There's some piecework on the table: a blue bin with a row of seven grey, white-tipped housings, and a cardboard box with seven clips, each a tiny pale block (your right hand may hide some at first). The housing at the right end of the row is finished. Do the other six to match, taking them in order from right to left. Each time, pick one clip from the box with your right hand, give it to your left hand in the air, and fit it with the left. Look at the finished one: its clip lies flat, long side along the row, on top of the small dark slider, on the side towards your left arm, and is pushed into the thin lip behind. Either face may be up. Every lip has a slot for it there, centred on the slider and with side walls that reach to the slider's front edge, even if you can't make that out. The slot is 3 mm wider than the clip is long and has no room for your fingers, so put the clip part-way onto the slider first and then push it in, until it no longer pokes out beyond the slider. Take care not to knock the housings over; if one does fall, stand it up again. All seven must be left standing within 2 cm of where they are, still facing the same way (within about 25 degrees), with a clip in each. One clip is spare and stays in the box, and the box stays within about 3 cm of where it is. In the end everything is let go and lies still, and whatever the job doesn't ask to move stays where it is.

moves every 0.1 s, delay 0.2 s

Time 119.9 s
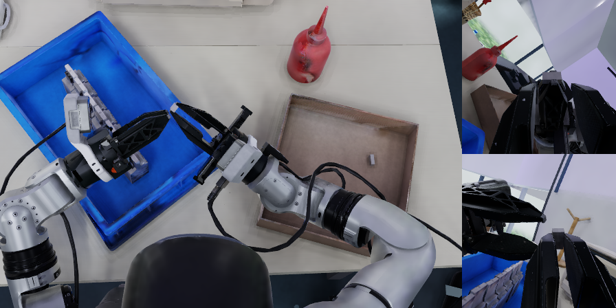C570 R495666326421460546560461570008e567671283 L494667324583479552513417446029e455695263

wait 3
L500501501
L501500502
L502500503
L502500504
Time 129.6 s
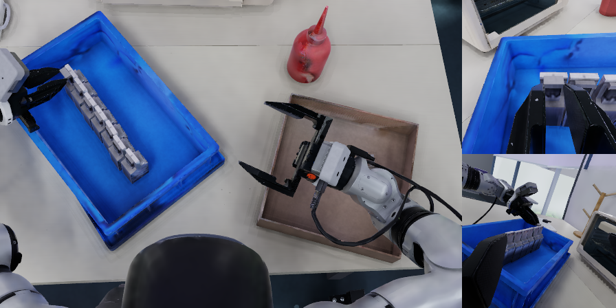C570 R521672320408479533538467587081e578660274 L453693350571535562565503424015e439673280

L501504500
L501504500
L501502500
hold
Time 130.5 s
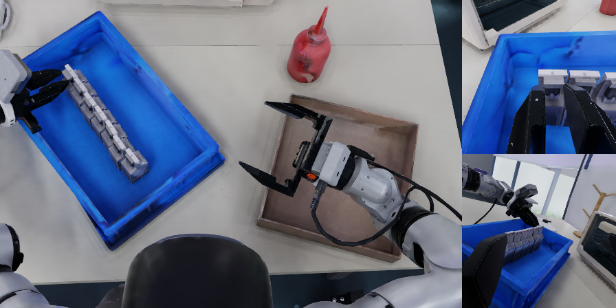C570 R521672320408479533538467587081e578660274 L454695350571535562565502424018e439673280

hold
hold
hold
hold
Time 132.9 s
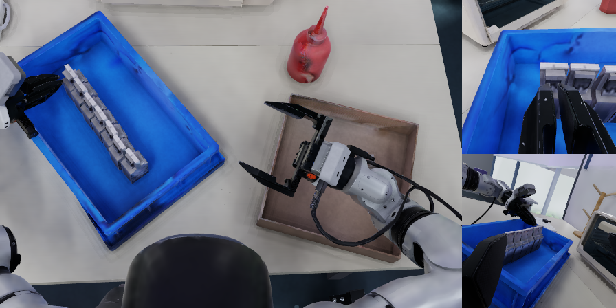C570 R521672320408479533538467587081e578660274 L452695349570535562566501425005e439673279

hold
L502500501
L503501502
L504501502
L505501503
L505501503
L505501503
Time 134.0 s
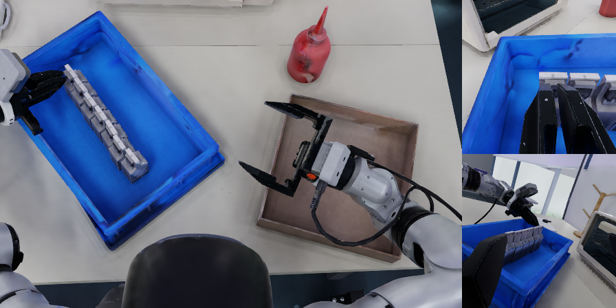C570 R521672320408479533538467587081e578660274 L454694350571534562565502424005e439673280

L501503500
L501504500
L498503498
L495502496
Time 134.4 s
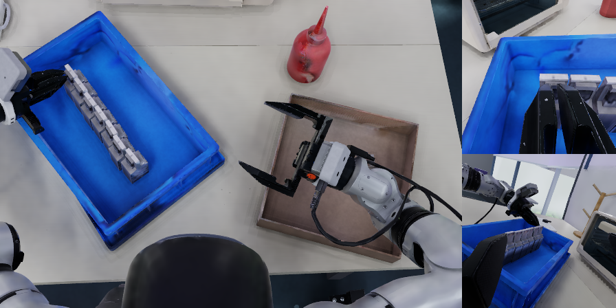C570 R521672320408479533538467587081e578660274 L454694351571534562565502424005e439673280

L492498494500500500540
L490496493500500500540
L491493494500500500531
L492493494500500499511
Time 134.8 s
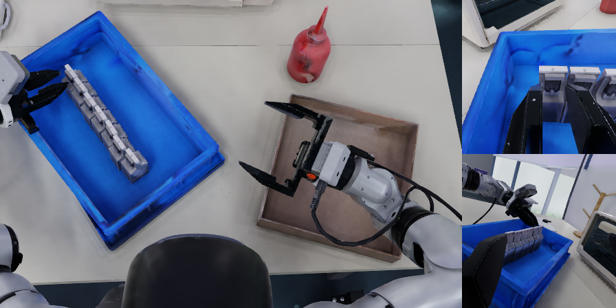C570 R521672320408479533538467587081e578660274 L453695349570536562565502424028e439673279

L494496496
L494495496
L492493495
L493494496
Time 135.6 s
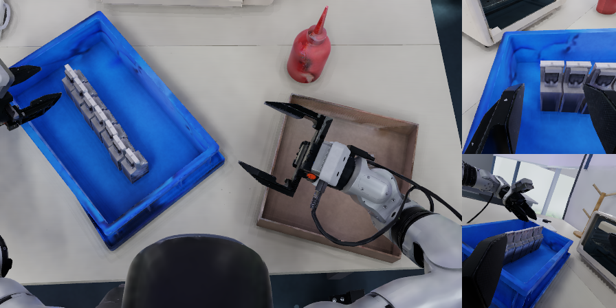C570 R521672320408479533538467587081e578660274 L449692347571536561565502424048e436672277

L498498499
L498499500
hold
hold
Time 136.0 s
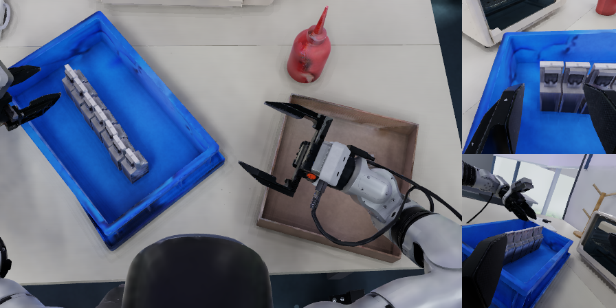C570 R521672320408479533538467587081e578660274 L449692346571535561565502424048e436672277

hold
hold
hold
hold
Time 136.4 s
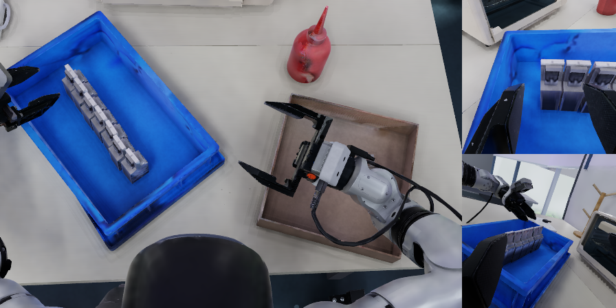C570 R521672320408479533538467587081e578660274 L449692346571535561565501424048e436672277

hold
hold
hold
hold
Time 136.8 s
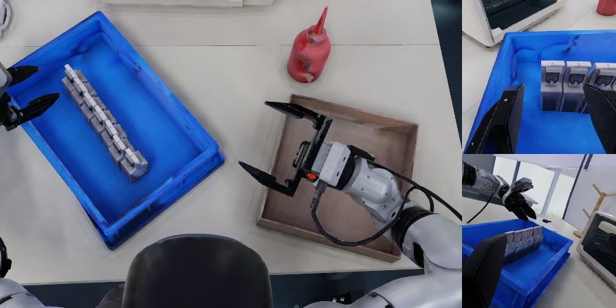C570 R521672320408479533538467587081e578660274 L449692346571535561565501424048e436672277

hold
hold
hold
hold
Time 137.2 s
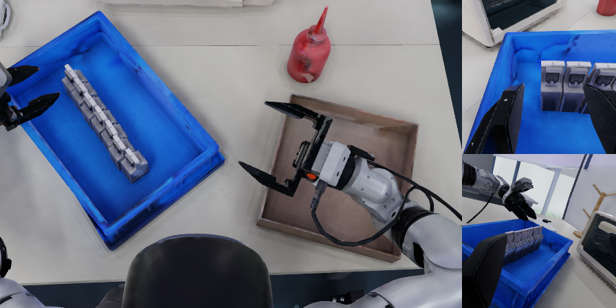C570 R521672320408479533538467587081e578660274 L449692346571535561565501424048e436672277

done
